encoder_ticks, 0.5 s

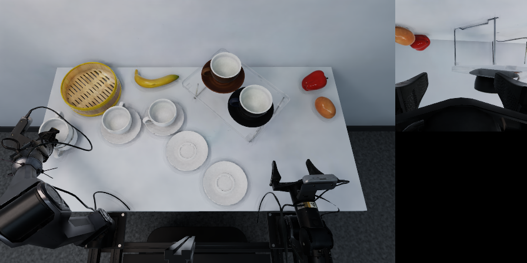R joints 1 1 3 2 19 -4, 180 -291 144, 95 2 -31, -4 100 -4, 99. L joints 40 86 -38 -2 14 -23, 260 516 92, 40 38 -83, -86 47 -19, 34. Camera -6 -1 881, 37 0 -93, 0 -100 0
2064,2058,2078,2073,2262,1997,99,2498,3024,1614,2021,2205,1788,34

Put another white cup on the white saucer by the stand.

2064,2058,2078,2073,2262,1997,100,2498,3063,1608,1999,2167,1807,34
